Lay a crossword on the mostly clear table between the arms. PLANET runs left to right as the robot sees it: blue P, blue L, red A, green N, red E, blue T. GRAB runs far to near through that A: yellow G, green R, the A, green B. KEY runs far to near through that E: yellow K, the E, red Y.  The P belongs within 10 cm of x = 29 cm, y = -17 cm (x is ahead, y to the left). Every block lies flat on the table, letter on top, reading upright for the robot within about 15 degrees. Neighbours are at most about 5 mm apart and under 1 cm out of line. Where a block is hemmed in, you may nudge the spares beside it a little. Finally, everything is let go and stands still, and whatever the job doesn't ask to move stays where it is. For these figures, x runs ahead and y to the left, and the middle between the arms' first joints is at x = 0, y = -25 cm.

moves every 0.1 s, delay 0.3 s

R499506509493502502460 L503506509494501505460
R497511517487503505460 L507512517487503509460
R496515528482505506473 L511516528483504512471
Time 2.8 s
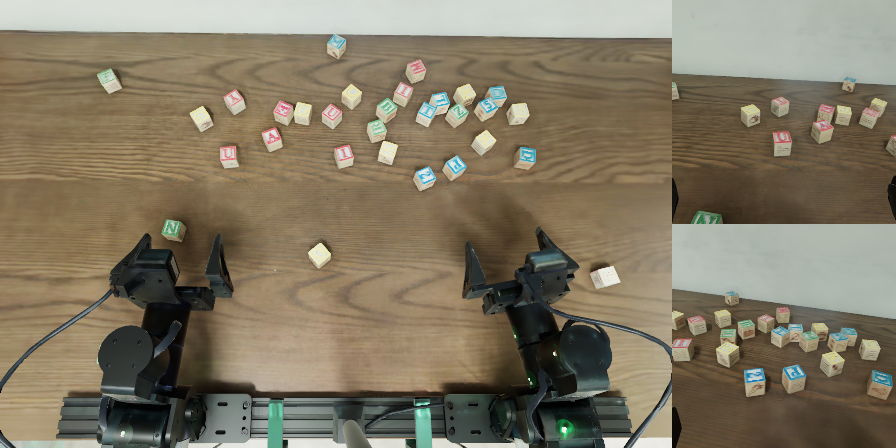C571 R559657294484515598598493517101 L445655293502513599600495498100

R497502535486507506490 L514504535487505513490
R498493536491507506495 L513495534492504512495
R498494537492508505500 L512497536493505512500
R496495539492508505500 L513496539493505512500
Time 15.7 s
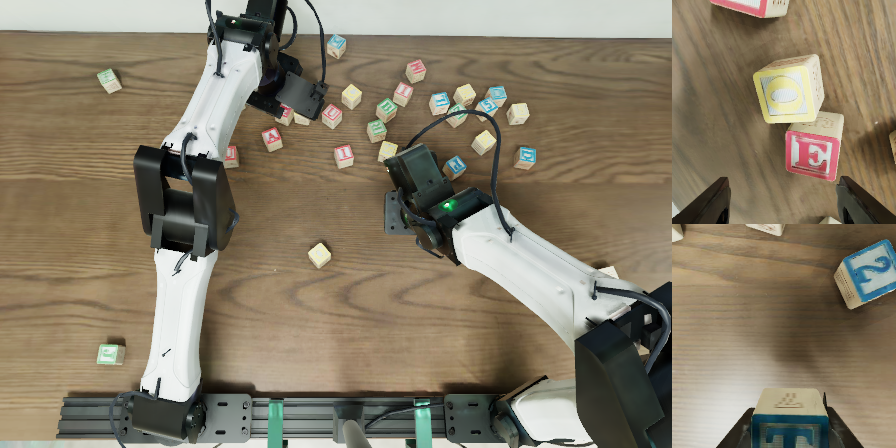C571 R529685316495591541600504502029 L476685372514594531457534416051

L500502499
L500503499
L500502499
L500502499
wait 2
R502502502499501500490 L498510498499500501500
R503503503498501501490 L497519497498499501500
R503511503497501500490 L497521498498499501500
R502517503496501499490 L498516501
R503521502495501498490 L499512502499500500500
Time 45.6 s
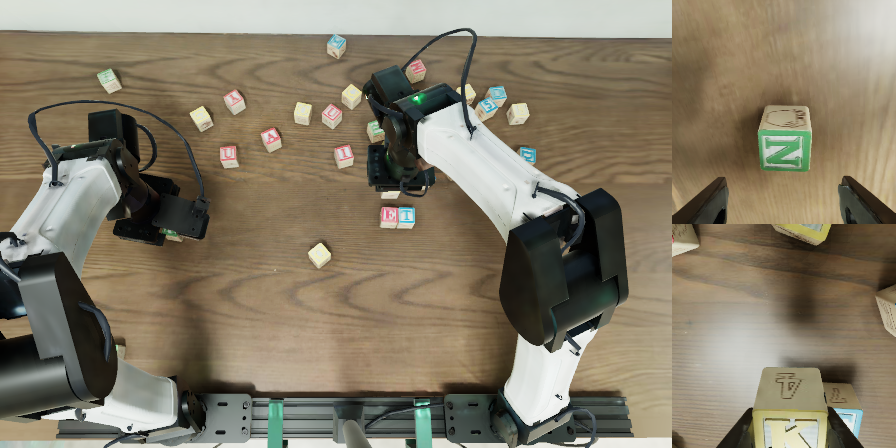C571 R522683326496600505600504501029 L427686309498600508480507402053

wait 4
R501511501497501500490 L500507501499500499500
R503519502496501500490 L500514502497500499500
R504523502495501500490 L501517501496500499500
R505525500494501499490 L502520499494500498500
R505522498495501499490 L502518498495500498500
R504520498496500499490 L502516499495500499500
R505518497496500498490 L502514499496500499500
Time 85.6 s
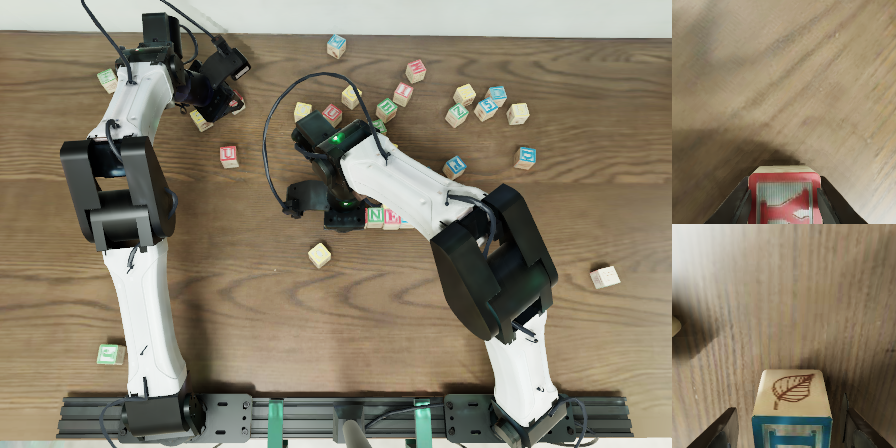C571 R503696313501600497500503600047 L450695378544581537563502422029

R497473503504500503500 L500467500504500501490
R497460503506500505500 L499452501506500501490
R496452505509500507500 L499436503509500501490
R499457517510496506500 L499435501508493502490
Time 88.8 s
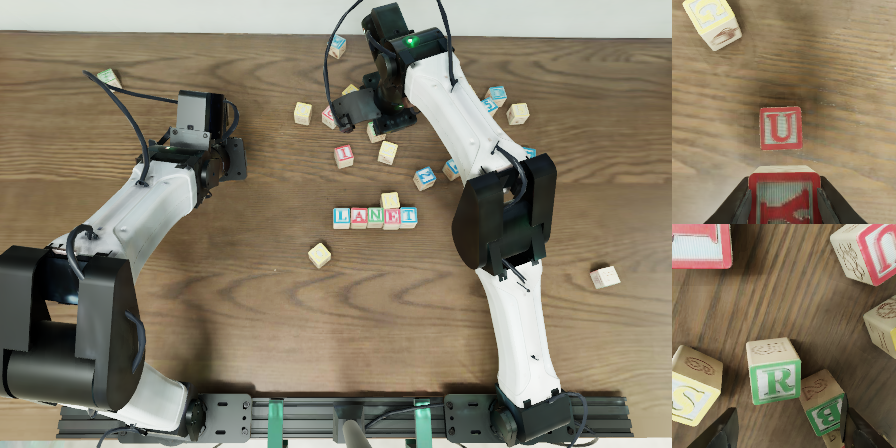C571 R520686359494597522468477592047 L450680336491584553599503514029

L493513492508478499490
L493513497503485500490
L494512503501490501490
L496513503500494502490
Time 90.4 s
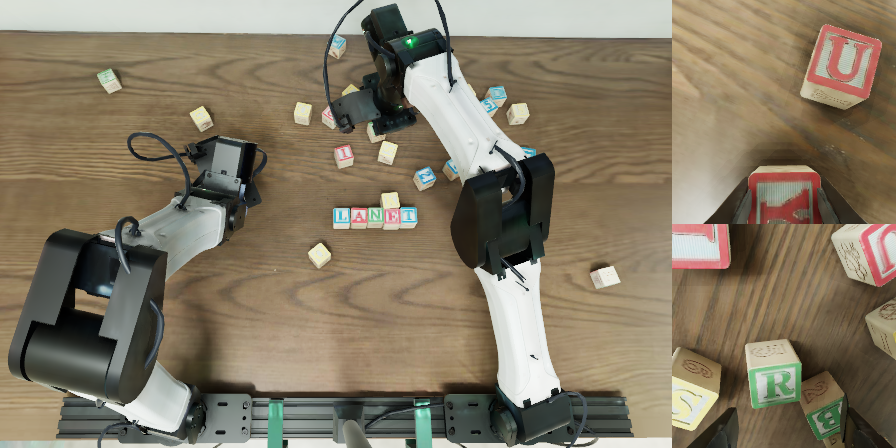C571 R520686359494597523468477592047 L448694329475583551591502541029

L499497504502498501490
L499497504502498501490
L500497504
L501496504
L501496504
L501496504
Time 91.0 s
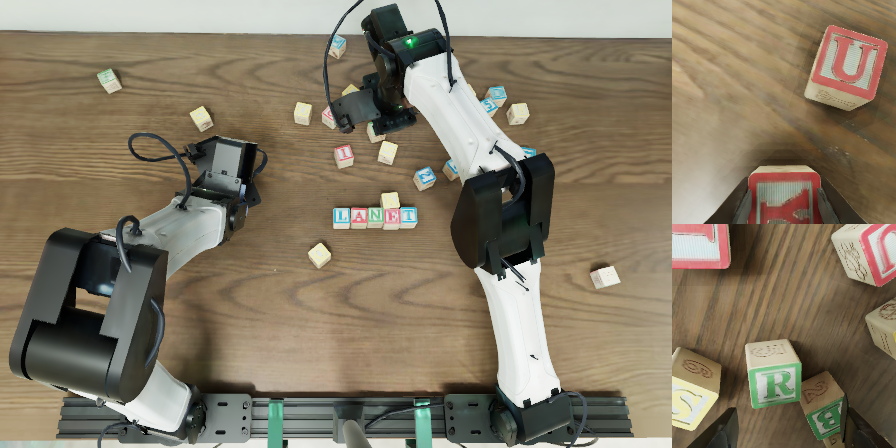C571 R520686359494597523468477592047 L448694329473582550591503542029

L501497504
L501497504
L501497503
L501498502
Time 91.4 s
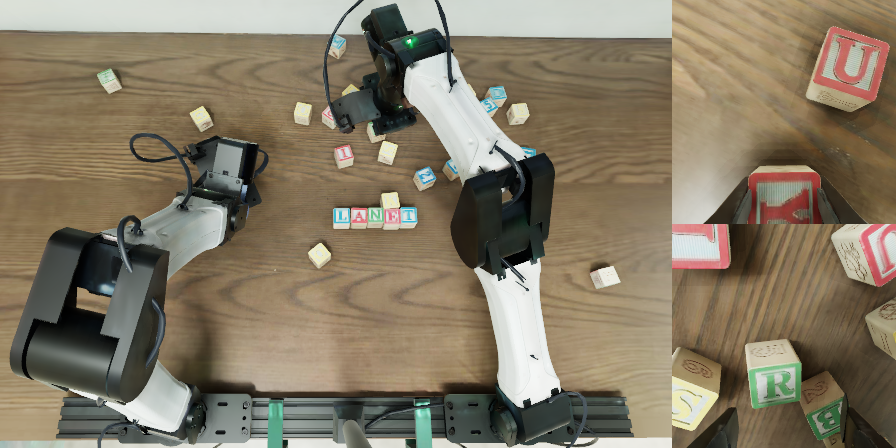C571 R520686359494597523468477592047 L448694329473582551590503543029

hold
hold
R500506500499499500500 L501499500500500500526
R499511500 L501500500500500500526
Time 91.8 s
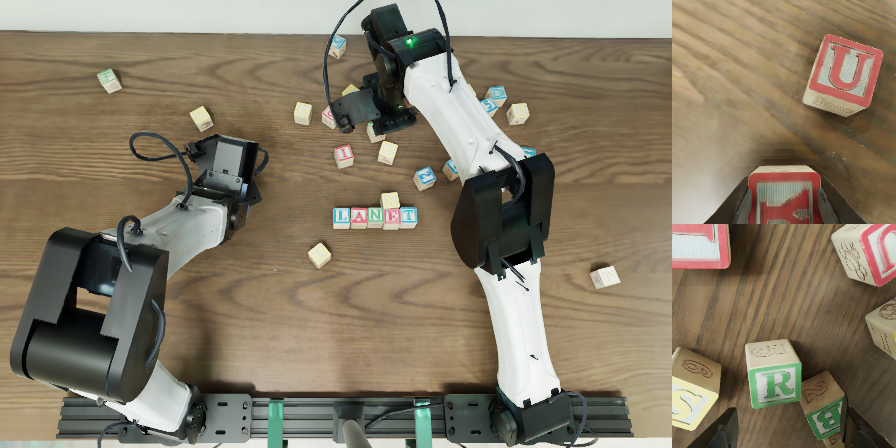C571 R520686359494597523468477592047 L448694330473581551590503543029

R499516500498499500500 L500500500500500500516
R499519499
R500521498497499499500
R500521497496499499500
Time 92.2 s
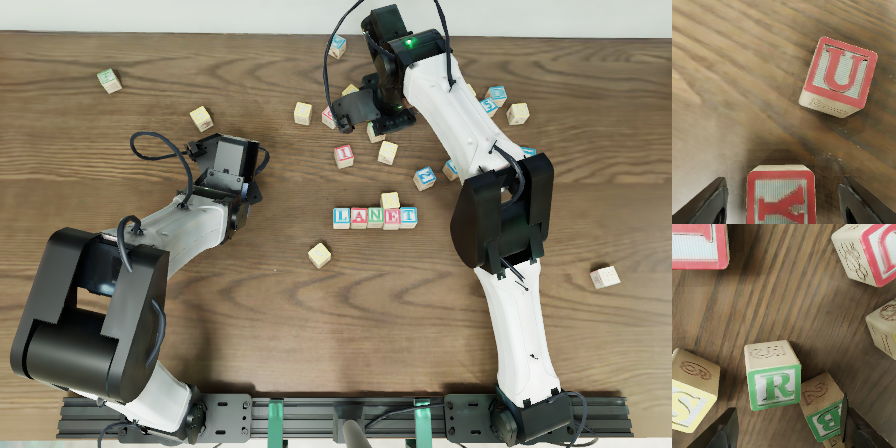C571 R519688360494597523468476592047 L448693330473581552590503543053

R501522495495499499500 L499492500501500500500
R500520496496499499500 L500484500503500499500
R500511498 L500477500504500499500
R499505499 L500470501506500498500
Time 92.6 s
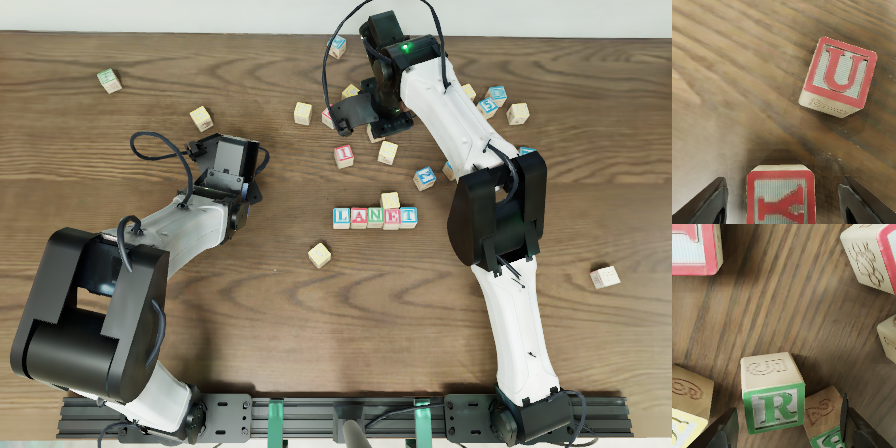C571 R519693360495598520468479592047 L448693330473581552590503543053

R499503499 L500476500498503498500
R500502499 L499485499489507497500
R500503499 L501491501484511496500
R500503499 L501494503482513494500
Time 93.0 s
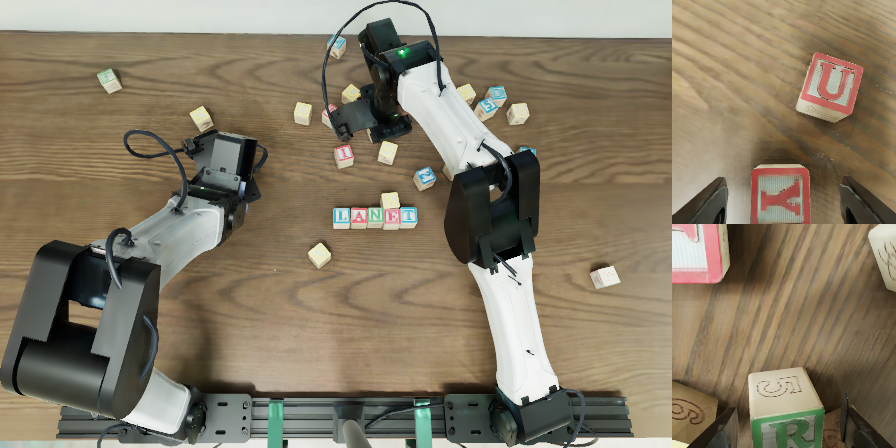C571 R520695359495598519468480593047 L448688330473581552590502543053

R500502499 L502501500480515494500
R500502499 L502505498479517493500
L503504498480517491500
L503502500480518490500
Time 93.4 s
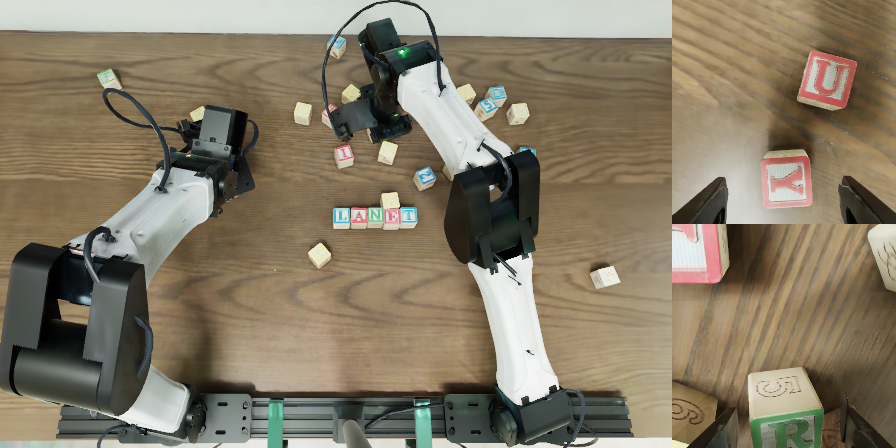C571 R520695359495598519468480593047 L448685330480591537594507534053

L504502500481518489500
L504502500482518488500
L504502499487536493500
L504502500494555497500
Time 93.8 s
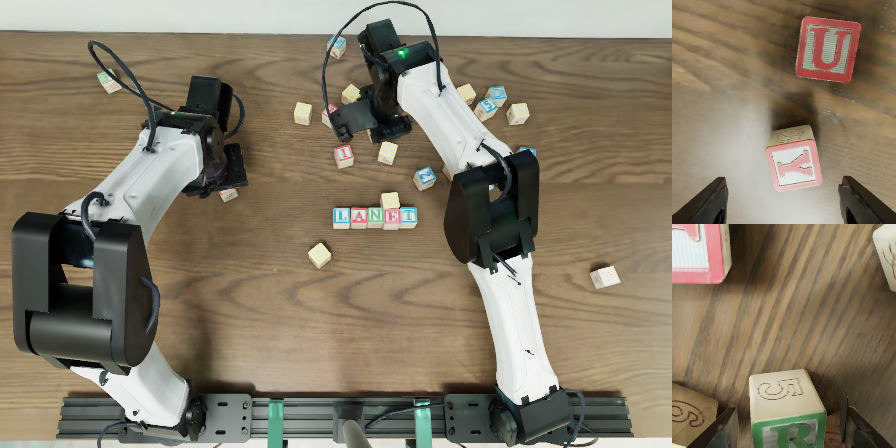C571 R520696359495598519467481592047 L447685330489598515598508519053

L504502498497570500500
L502501497498577502500
L501501497498580504500
L500502496498581504500
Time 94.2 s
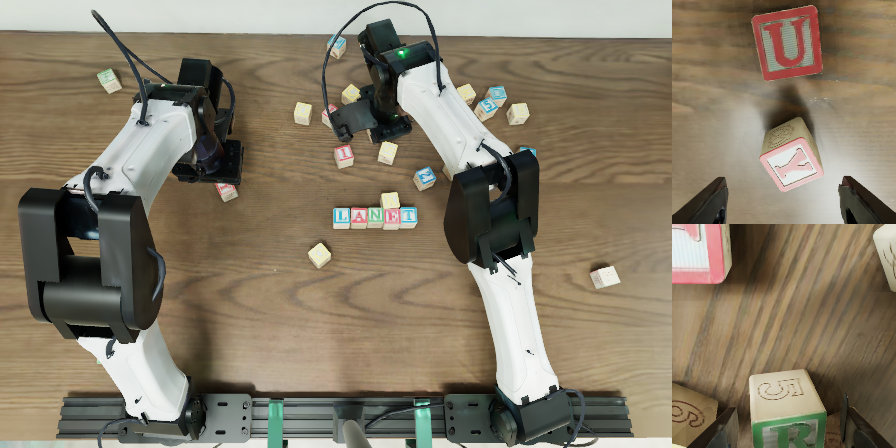C571 R520696359495598519467481592047 L448686331496600508597506477053

L500509496496559502500
L500515496495537500500
L500516496495519499500
L500515495495510498500
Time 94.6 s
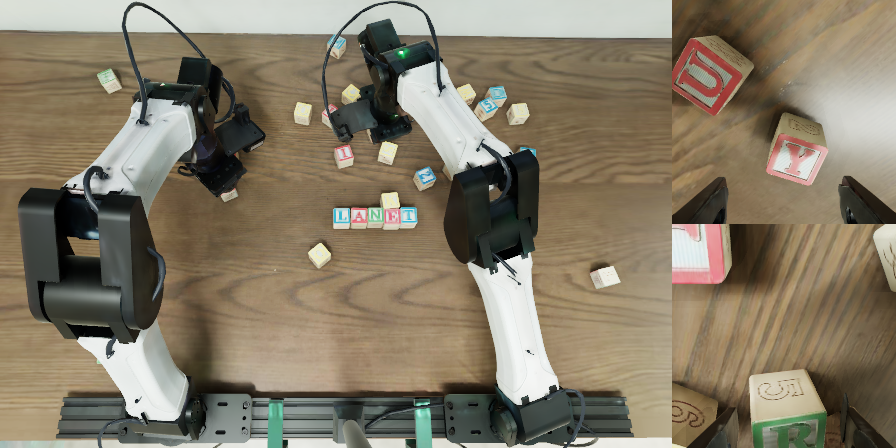C571 R520696359495598519467481592047 L449686331497599510556510418053

L500512496496505497500
L500512496496503497500
L500512497497502497500
L500509498498502497500
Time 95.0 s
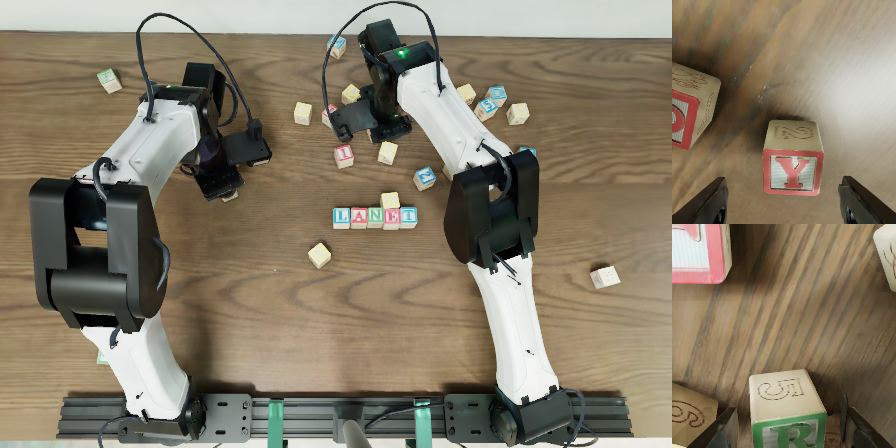C571 R520696359495598519467481592047 L449690330497600505544506410053

L500509497498501497500
L500510495497501497500
L500510495497501497500
L500509494497501497500
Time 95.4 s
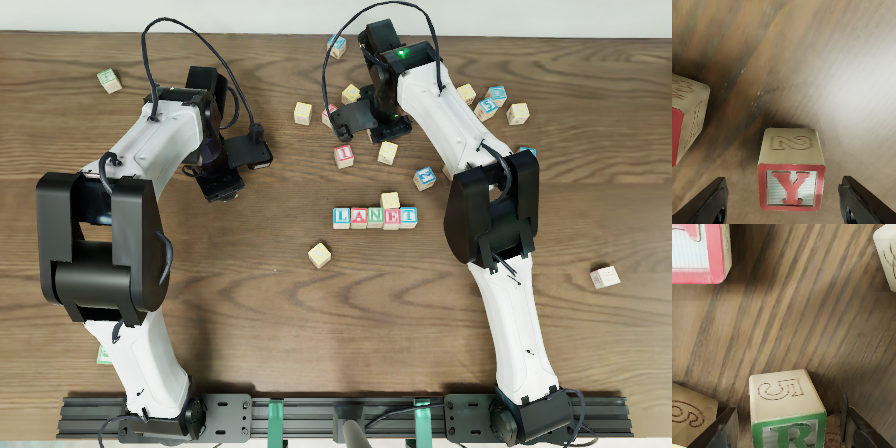C571 R520696359495598519467481592047 L449692330497600504543505410053

L500507495497501497500
L500506494497501497500
L500506494497501497500
L500505495498501497500
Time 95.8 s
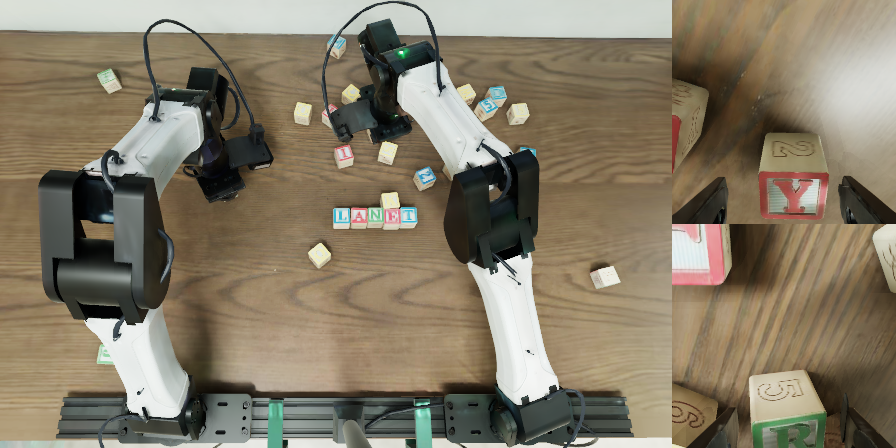C571 R520696359495598519467481592047 L449693330497600504543505410053

L500505495498501497500
L500504495498500498500
L501504495
L501504495
L501503496
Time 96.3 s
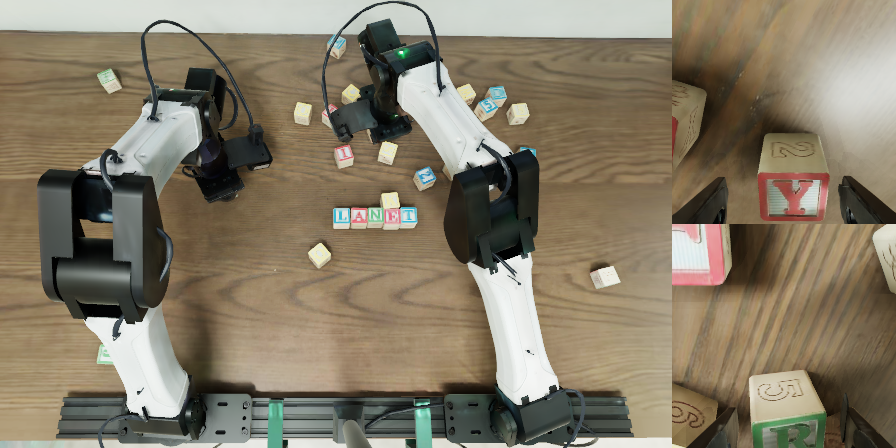C571 R520696359495598519467481592047 L449694330499600503542503409053

L500502498
hold
hold
hold
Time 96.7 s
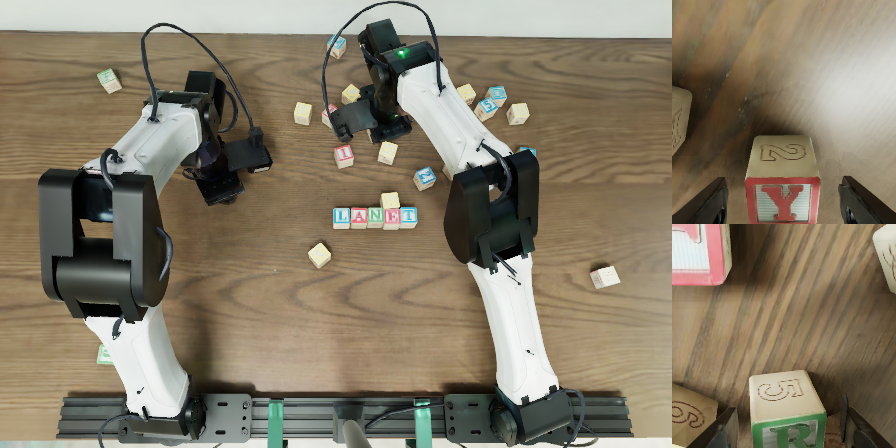C571 R520696359495598519467481592047 L449695329500600502542502409053

R500500500500500500474
R500500500500500500474
R500500500500500500488
R500500500500500500490
R500500500500500500490
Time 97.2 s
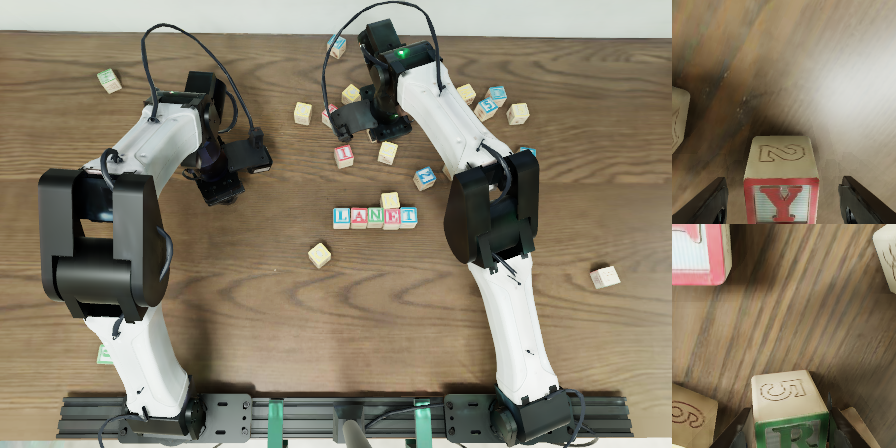C571 R520696359495598519467481592032 L449695329500600502542502409053

R500500500500500500490
R500485500502500501490
R500471500504500502490
R499455501506500503490
R499440502509500504490
R497442504508522509490
R497451506506544514490
R498466503501562518490
